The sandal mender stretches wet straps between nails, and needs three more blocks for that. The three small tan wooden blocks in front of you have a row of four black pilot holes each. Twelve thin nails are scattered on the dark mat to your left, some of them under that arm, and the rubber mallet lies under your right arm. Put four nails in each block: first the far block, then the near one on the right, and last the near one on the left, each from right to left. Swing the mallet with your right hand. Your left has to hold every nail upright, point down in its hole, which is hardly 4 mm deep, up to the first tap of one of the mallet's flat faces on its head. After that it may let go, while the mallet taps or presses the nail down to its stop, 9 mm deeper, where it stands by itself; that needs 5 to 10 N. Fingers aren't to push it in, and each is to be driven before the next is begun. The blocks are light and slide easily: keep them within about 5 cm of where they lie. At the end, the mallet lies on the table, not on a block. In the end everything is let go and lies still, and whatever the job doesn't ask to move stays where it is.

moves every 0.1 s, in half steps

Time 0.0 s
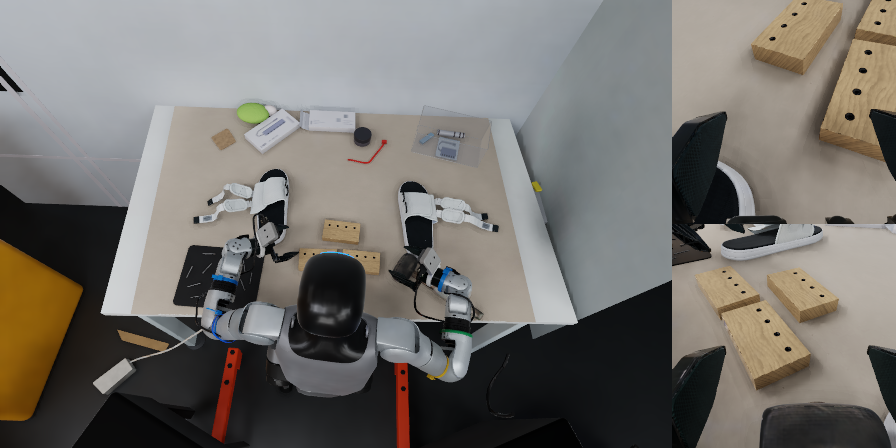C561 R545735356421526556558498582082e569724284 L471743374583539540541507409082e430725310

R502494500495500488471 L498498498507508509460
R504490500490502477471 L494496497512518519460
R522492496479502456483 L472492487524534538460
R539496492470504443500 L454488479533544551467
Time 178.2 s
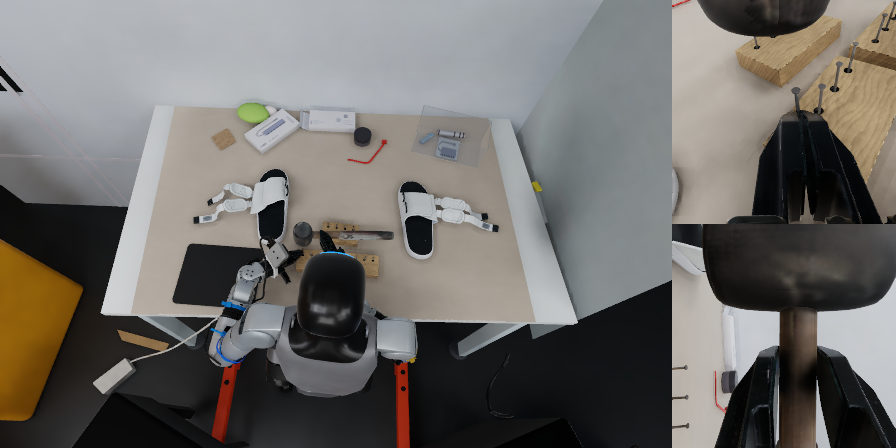C561 R491722369456485588505401486020e543741297 L477747365577528557557509418001e435731294

L500494500
L498494500
L498494500
L498494500
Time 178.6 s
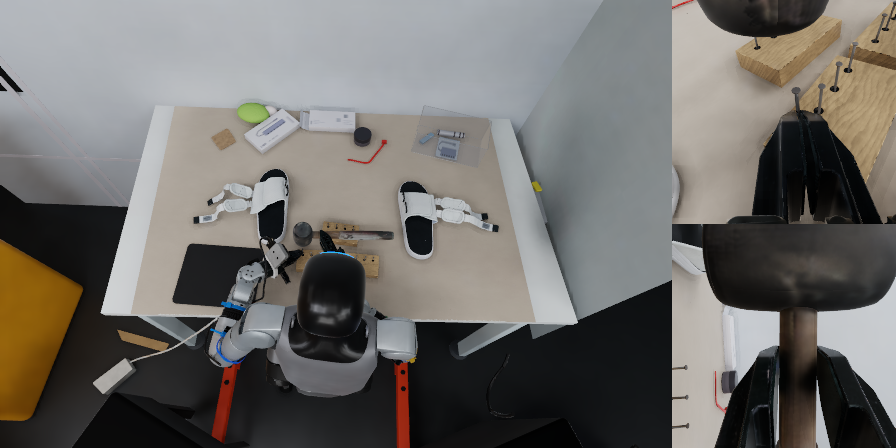C561 R491722369456485588505401486020e543741297 L477747365577528557557510418001e435731294

L500494500
hold
hold
hold
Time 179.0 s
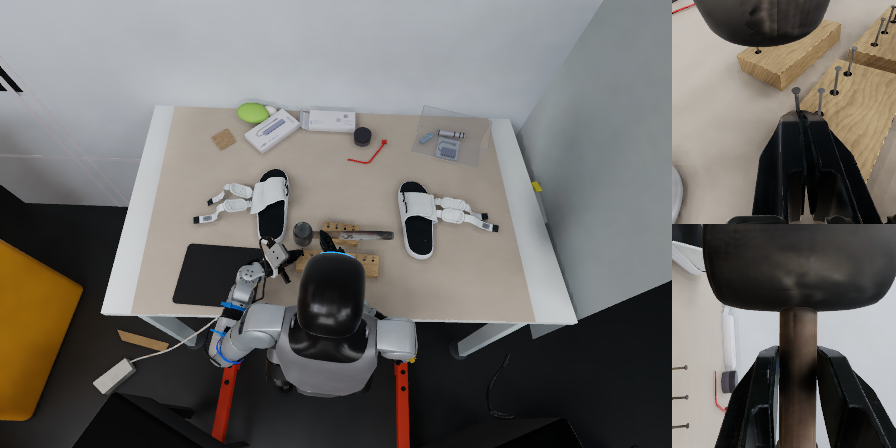C561 R491722369456485588505401486020e543741297 L477746365577527557557511418001e435731294

hold
R500504498498500500490 L498506500
R500506498496500498490 L496508498
R500510498494500499490 L496510500
R500512498492500497490 L500510500
R500510498494500497490 L500510500
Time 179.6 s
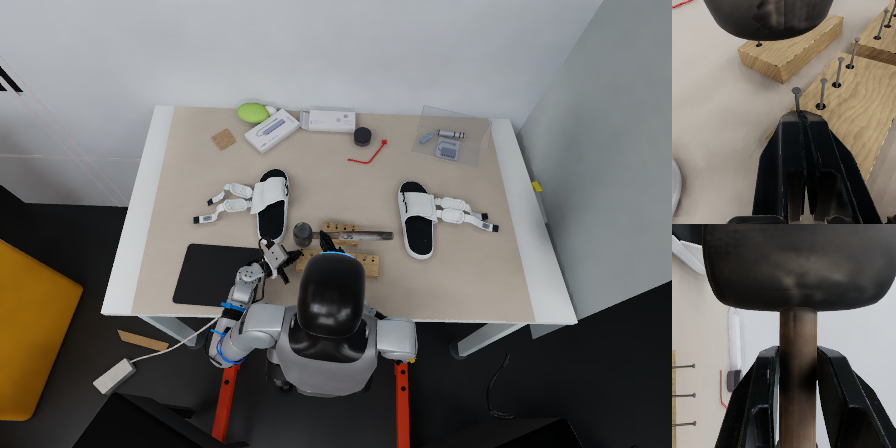C561 R491723369455489589503401489020e543741297 L477747365577528558557510419001e435732294

R500508498494500499490 L502510500
R500506498 L502508500
L502508500
L502506500
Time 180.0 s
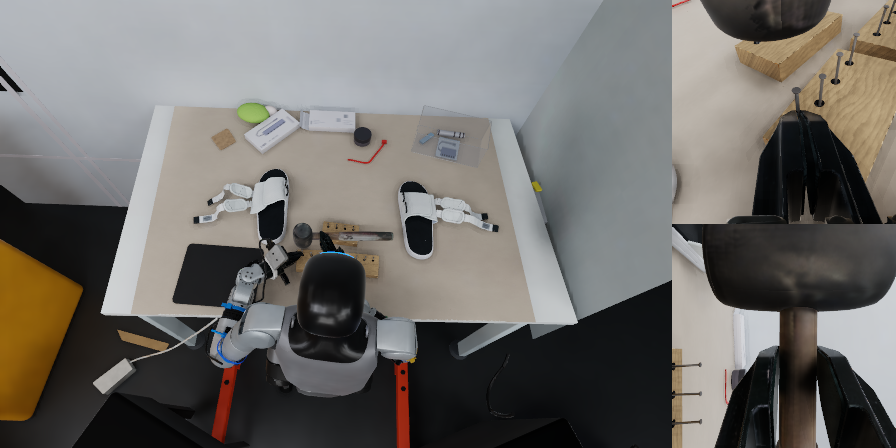C561 R491724370455490589503400491020e543741297 L477748365577527557557511418001e436732293

L502504500
L502504500
L502504500
L502504500
L500504500
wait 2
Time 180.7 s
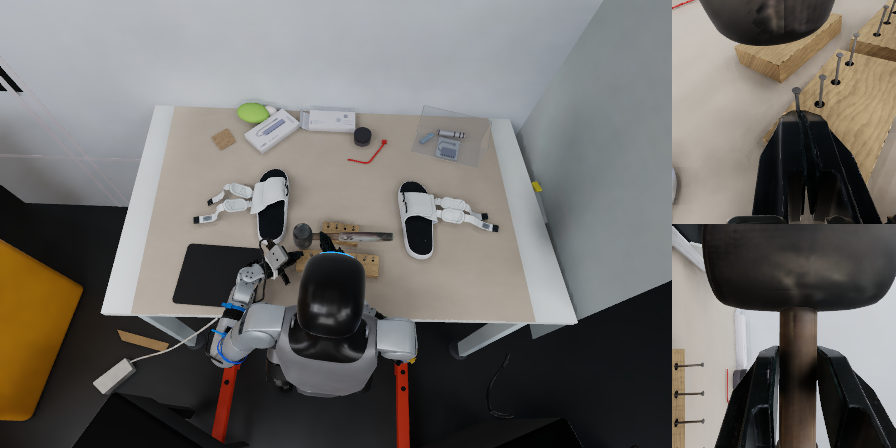C561 R491724369455491589503400491020e543741297 L477748365578527557557511418001e436732294

hold
R500502500
R500504500498500498490
R500510500494500497490
R500518500489500493490
R500526500485500491490
R500536500481500490490
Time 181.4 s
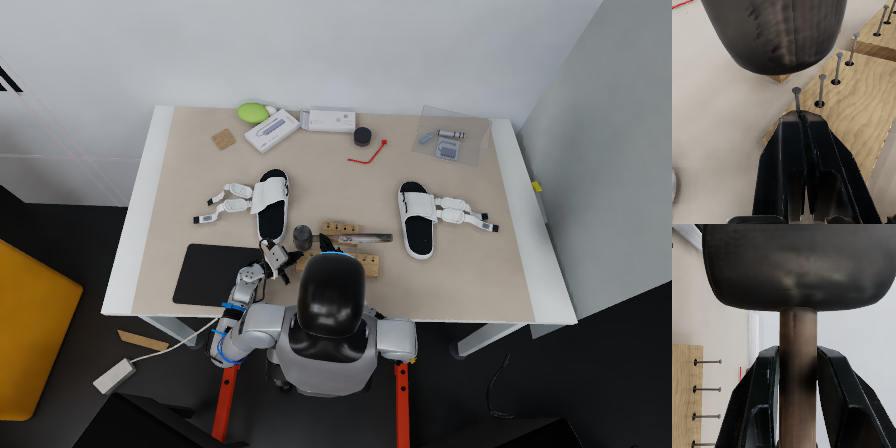C561 R491728369455499589500400499020e543741297 L477748365578527557557511418001e436732294

R502540500477500488490
R502544500477500488490
R502530500485500491490
R500516500491500495490
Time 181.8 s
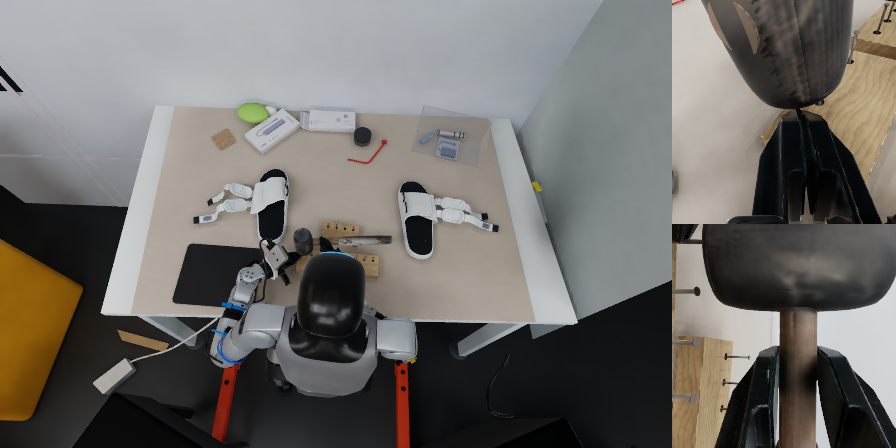C561 R491732369455509589495400508020e543741297 L477749365577527557557510418001e436732294

R500514500494500497490
R502512500494500497490
R500512500496500496490
R500512500
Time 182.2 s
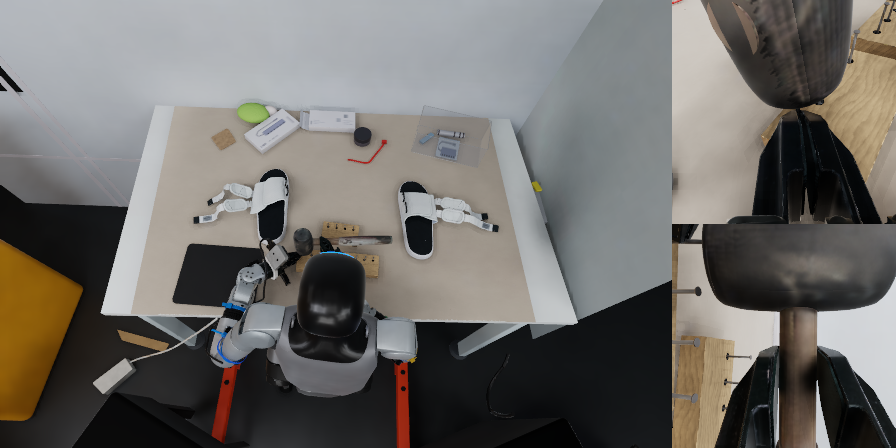C561 R491732369456510589495400509020e543741298 L477749365577527557557510418001e436732294

R500512498
R500512498
R500510500
R502510500
R502508500
R502506500
R502506500
R502506500
R502506500
R502504500
hold
L500498502502500500516
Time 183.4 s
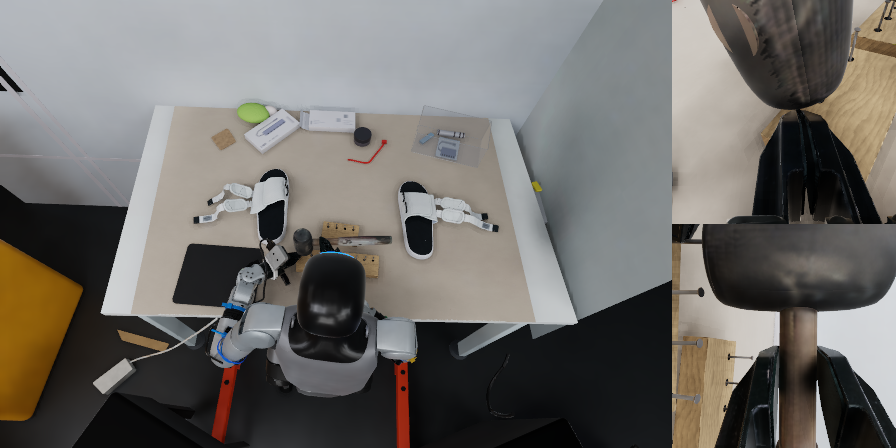C561 R491733369456510589495401509020e543741298 L477749365577528557557510418001e436732294

L500498502502500500516
L502500500500502500512
R500494500
R498496500
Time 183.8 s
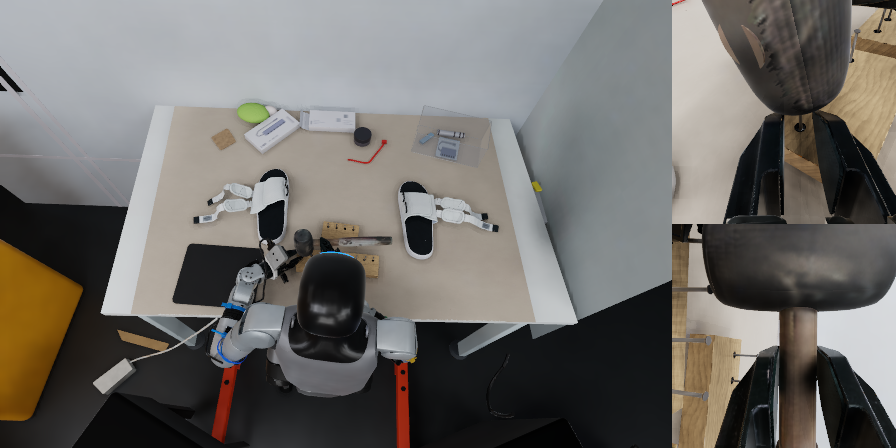C561 R491734369456512589494401510020e543741297 L477749365577527557557511418016e436732293

R498496500
hold
R500500500500500500490 L487498491
R500504500498500498490 L474496481
R502514498491500495490 L455484469
R502524496485500493490 L446474463
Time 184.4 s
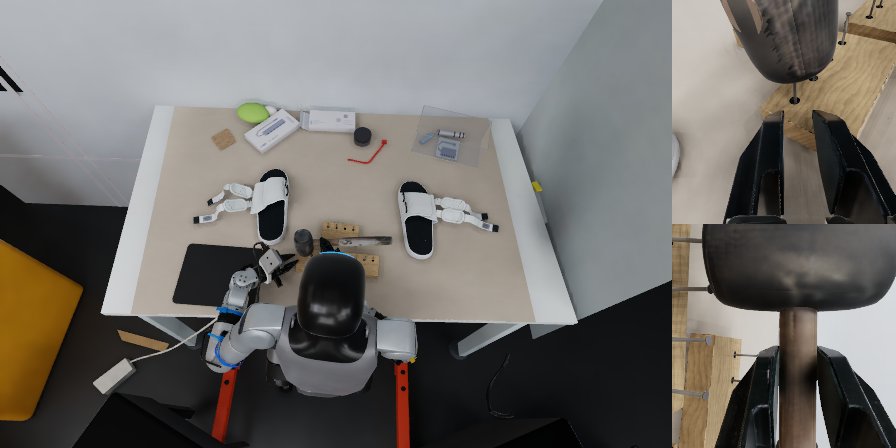C561 R491734369456513589494401511020e543741298 L471749361577530556556509418016e434729290

R501530494481500492490 L442462462
R501538492479500490490 L442456464506498497500
R501536492483498490490 L451452469506498497500
R501534494485498491490 L457454474506500497500
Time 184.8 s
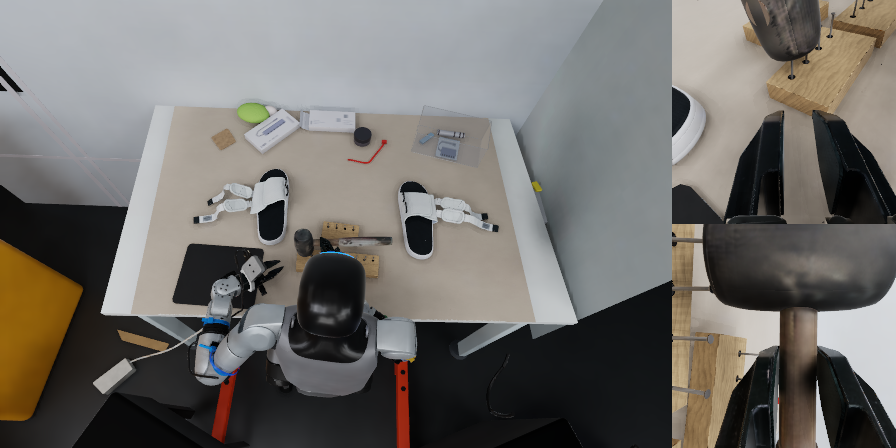C561 R491734370457516589494401515020e543741298 L462744354577529557557510418016e431724283

R503532494487498491490 L470460483
R503532494487498491490 L477468488
R500516496498498496490 L487480495
R498500498506500501490 L494490499
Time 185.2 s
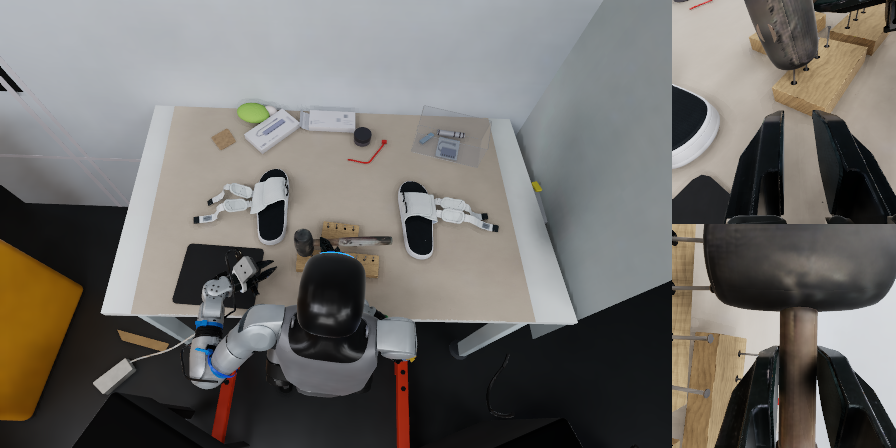C561 R491734370456516589493401514020e543741298 L459739353578527557556511418016e430722281

R498482500517500506490 L496494498
R498466502523500510490 L496496498
R498460502523500510490 L498496498
R498458502523500512490
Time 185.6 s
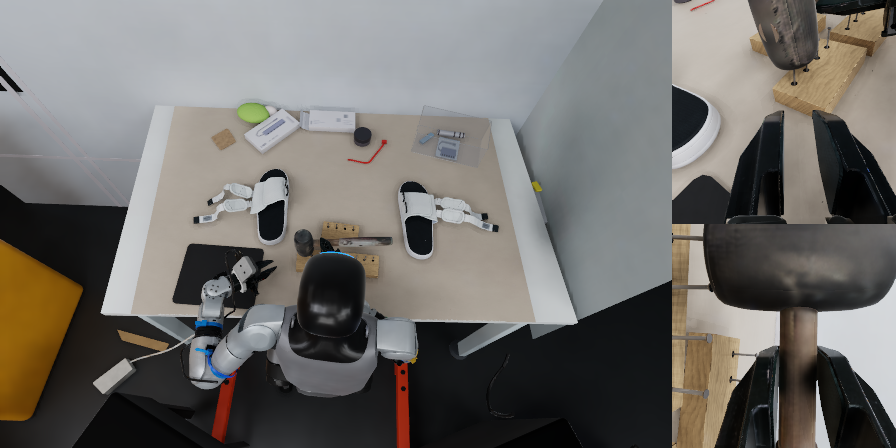C561 R492733369456509589494400508020e543741297 L459739352578527557556511418016e430721281

R496460502519500510490
R494466501515500509490
R492476497509500505490
R487480493507500505490
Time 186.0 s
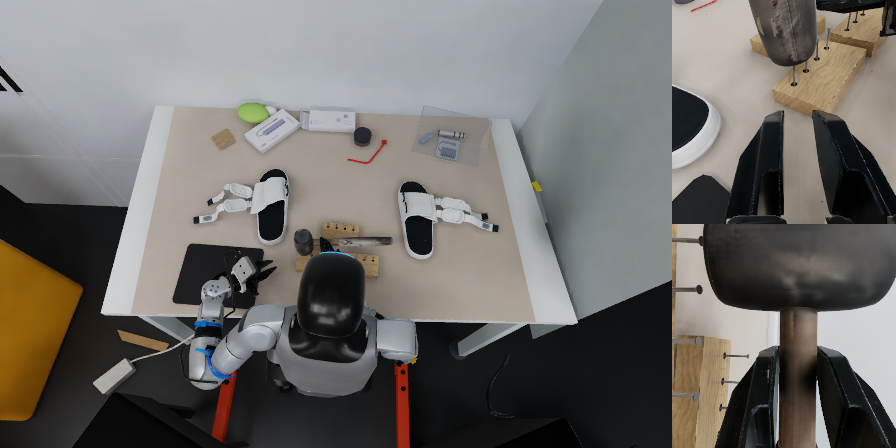C561 R491733369456507589495400505020e543741297 L459739352578527557556511418016e430721281

R487482491504500504490
R487484491504498504490
R489480495506500503490
R492476499509500505490
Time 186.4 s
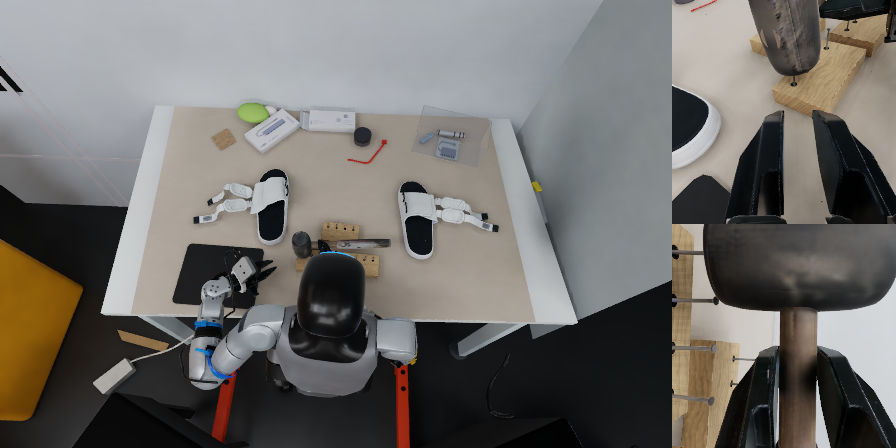C561 R490734368456509589494400507020e543741296 L459739352578527557556511418016e430721280

R494476499509500505490
R496476500509500505490
R496476500509500505490
R496476500509500505490
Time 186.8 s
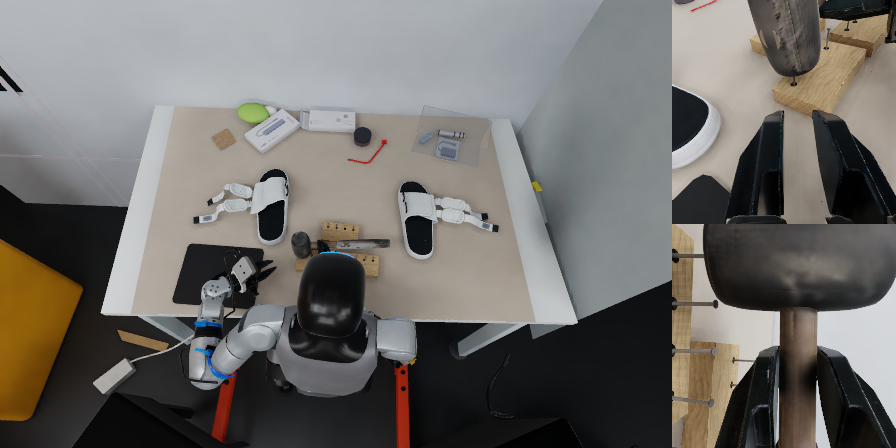C561 R490733367456509589495400507020e542741296 L459739352578527557556511418016e430721280

R496476500509500505490
R498480500506498503490
R498488500
R498494500
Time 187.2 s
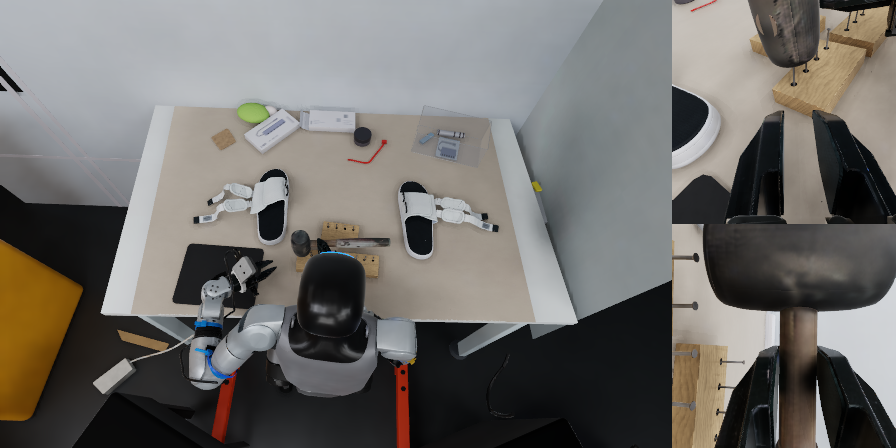C561 R490731367456506589496400504020e542741296 L459739352578527557556511418016e430721280

hold
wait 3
R504488502493498507490
R508476503485496514490
R535456504470492523490
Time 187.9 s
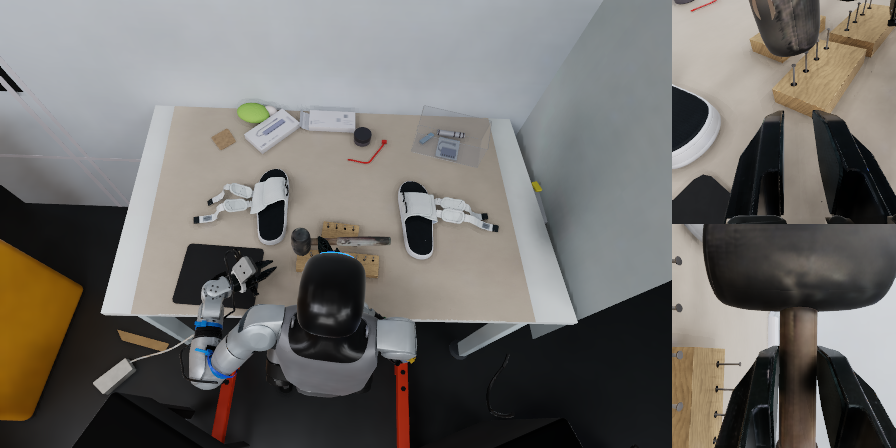C561 R490728368454508588501400510020e543741298 L459739352578527557556511418016e430721280

R561448508457490529490
R593452502449492527490
R610460499446496526490
R624480489446500520490
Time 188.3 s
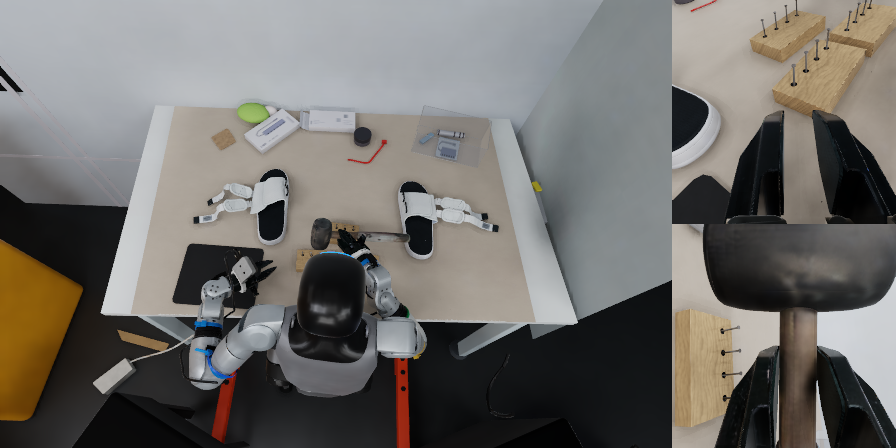C561 R506721369448526582515409538020e552737302 L459739352578527557556511418016e430721280

R625488485450502517490
R626500477451504515490
R626510473451506513490e550472475
R625520467449508509490e549468467
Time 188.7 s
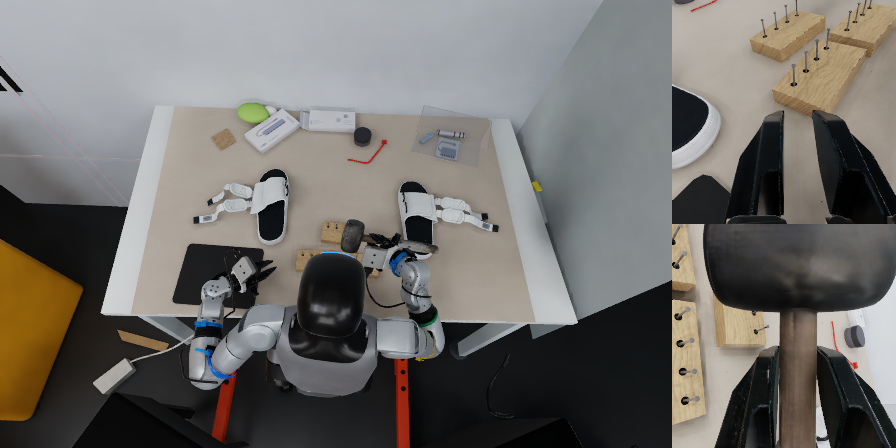C561 R527722365447544572522425563020e562732299 L459739352578527557556511418016e430721280

R627528465448512507490
R624538459446516506490
R618542456446518508490
R612552452444520506490e545446451
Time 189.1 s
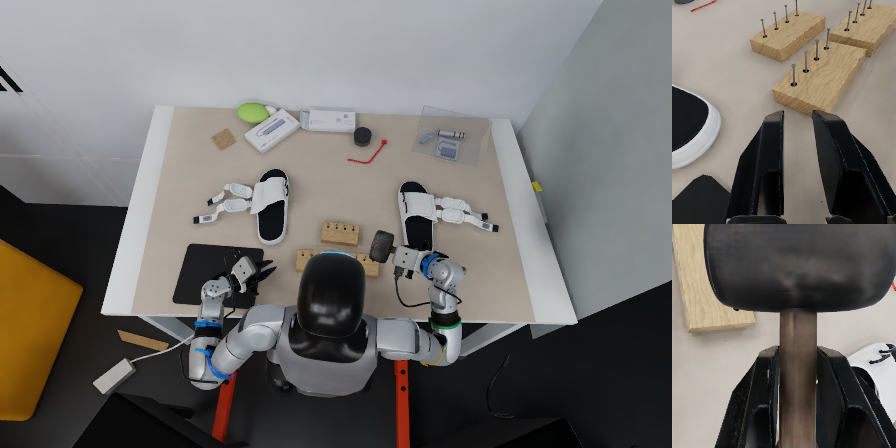C561 R546729358451564559530449581020e568726293 L459739352578527557556511418016e430721280

R605560449444524504490e543440451
R590566453442526504490
R574566460446530506490
R555564468448528503490
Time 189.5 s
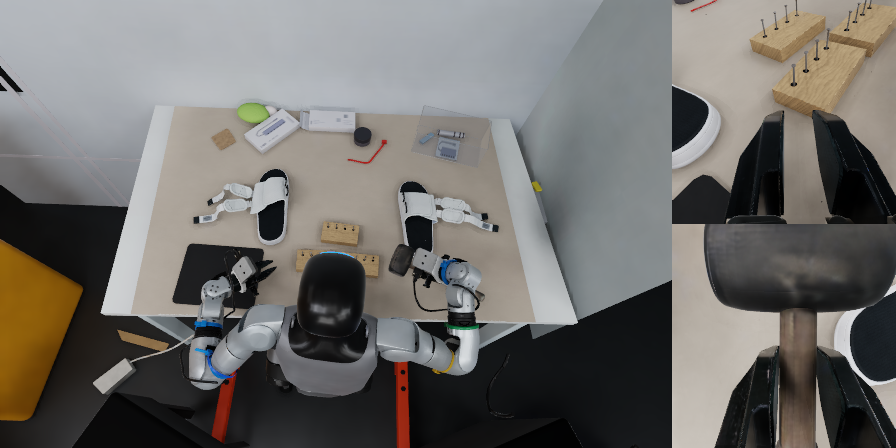C561 R560742350457580542542477588020e573719288 L459739352578527557556511418016e430721280

R543564471452528503490e520460502
R530552481462524502490e521458508
R521542486468522501490
R511532491480514504490
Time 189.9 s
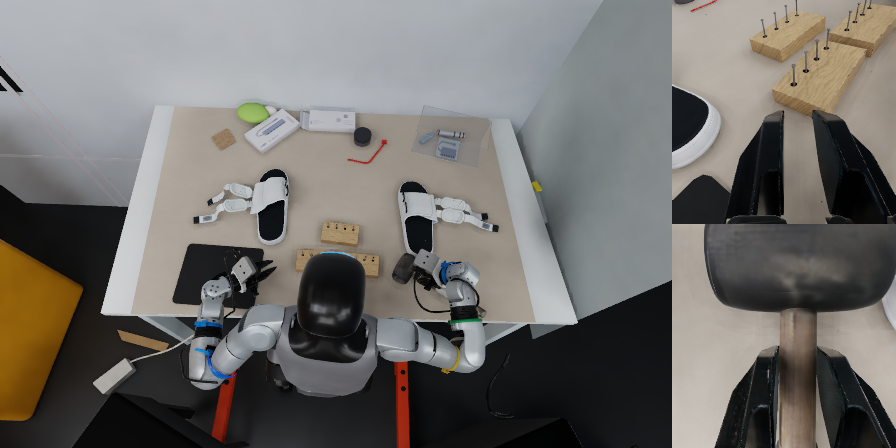C561 R563751348460587530552495585020e575715288 L459739352578527557556511418016e430721280

R514524497488510501490
R516516496496506500490e508482499
R514510499e508478499
R514506499
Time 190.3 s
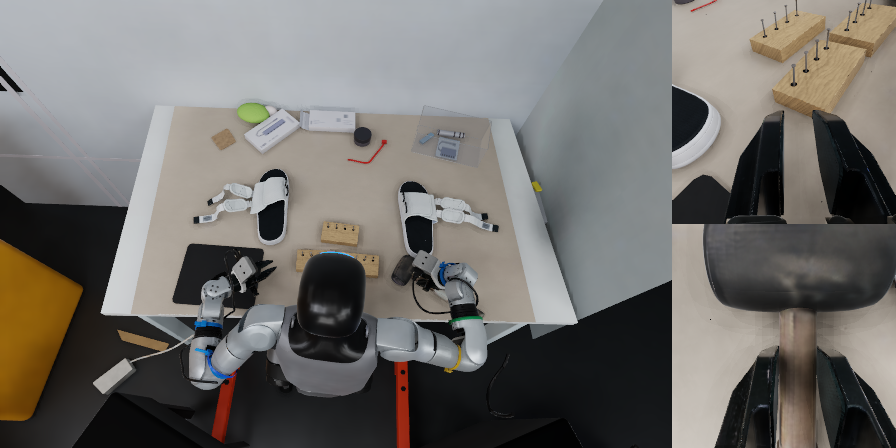C561 R563755347460588528553497585020e576713289 L459739352578527557556511418016e430721280

R514508497496506500490
R514508497
R514506497
R514506497
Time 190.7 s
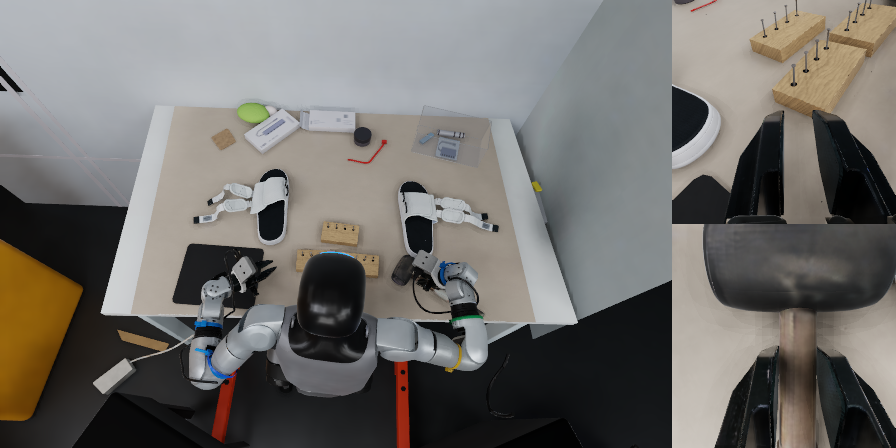C561 R563755348460588527553498585020e576713289 L459739352578527557556511418016e430721280

R514506497
R514506497
R514506497
R514506497
R514506497
R514506497
R514506497
R514506497
R514506497
R514506497
R514506497498506500539
R514506497498506498539
R514502495496504500531
R516498494496504498511
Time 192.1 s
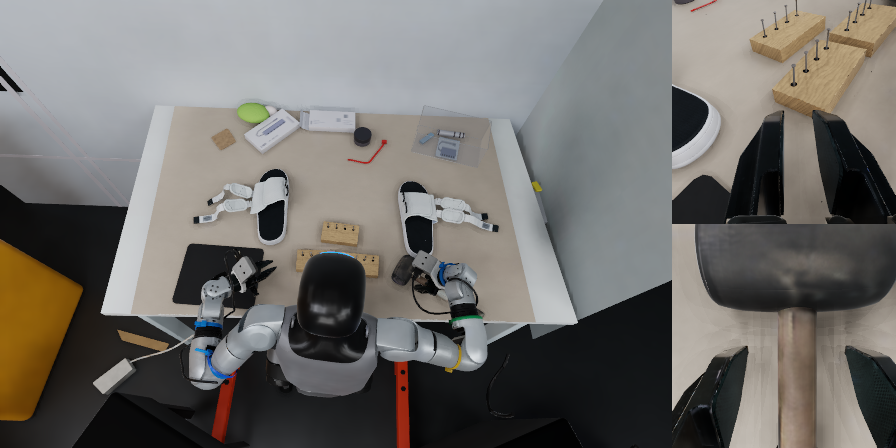C561 R564756348461588528554498584056e576713289 L459739352578527557556511418016e430721280

R514498495
R508498497
R504498500
hold
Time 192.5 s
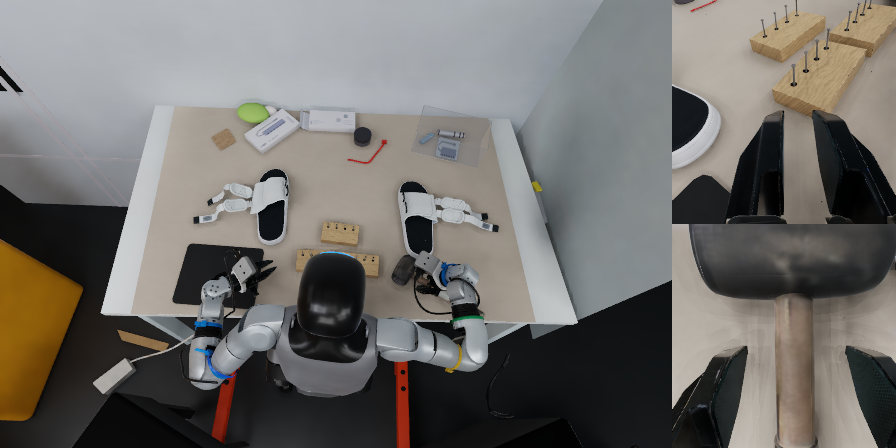C561 R565756347461588527555498583057e576712289 L459739352578527557556511418016e430721280

hold
R500486500
R500474500
R500452500
R500438500
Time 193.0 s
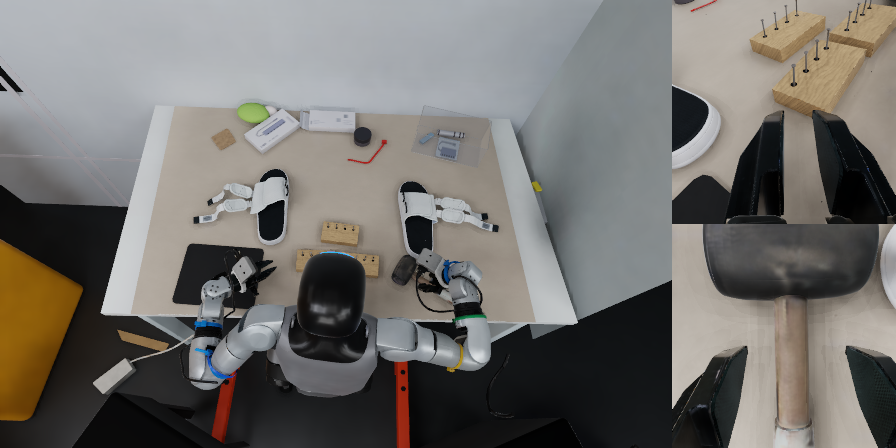C561 R566751347462588527555499583057e577709289 L459739352578527557556511418016e430721280

R502428498e514444499
R502428498e512438497
R500436498
R498448500
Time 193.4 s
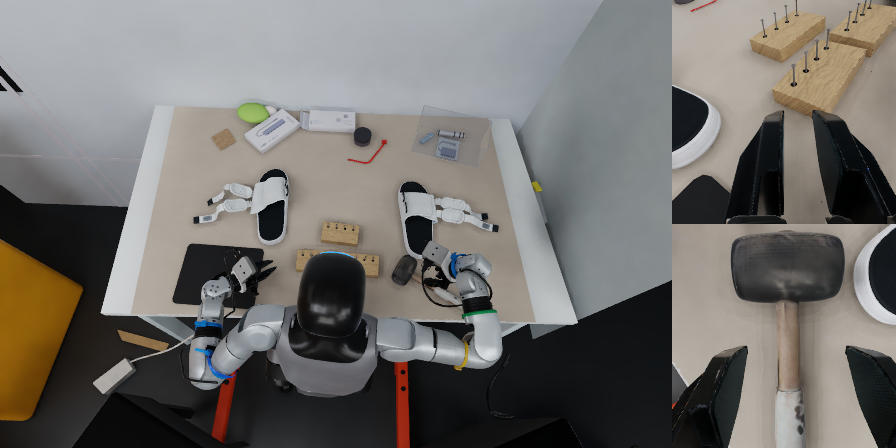C561 R566739347462588527555498583057e579700289 L459739352578527557556511418016e430721280

R500470498
R500486500e500486496
Re500490496
hold
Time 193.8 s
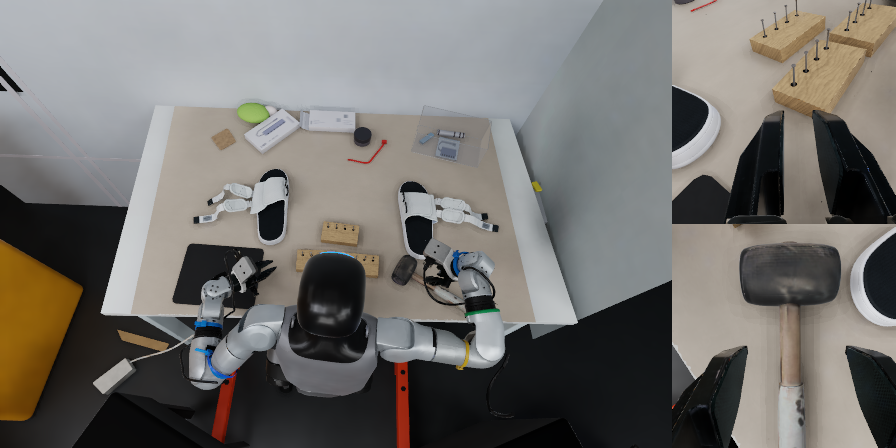C561 R566736346461588527555499584057e579698289 L459739352578527557556511418016e430721280

hold
hold
hold
hold
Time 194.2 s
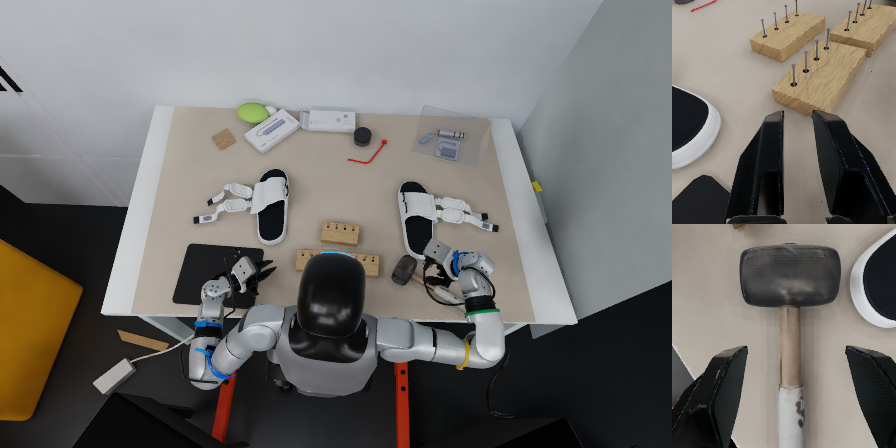C561 R566736346461588527555499584057e579698289 L459739352578527557556511418016e430721280

hold
hold
hold
hold
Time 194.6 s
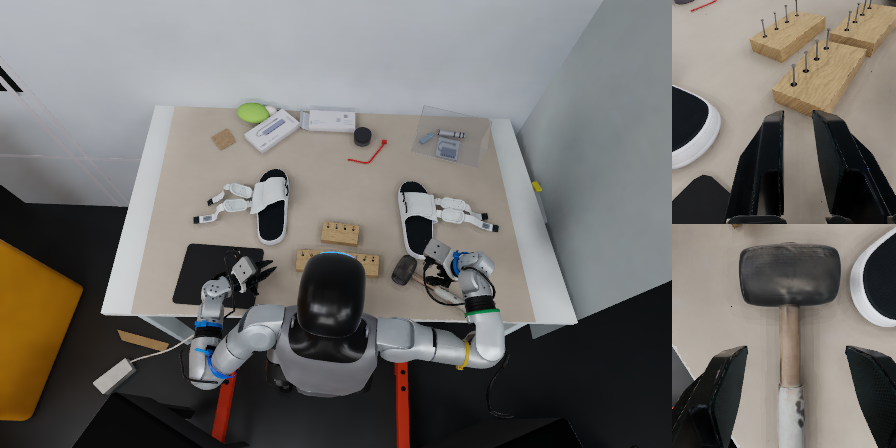C561 R566736346461588527555499584057e579698289 L459739352578527557556511418016e430721280

hold
hold
hold
hold
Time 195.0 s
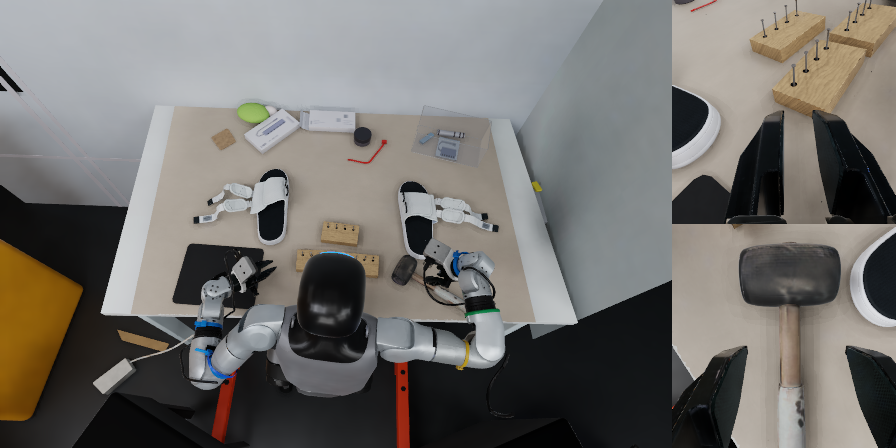C561 R566736346461588527555499584057e579698289 L459739352578527557556511418016e430721280

done
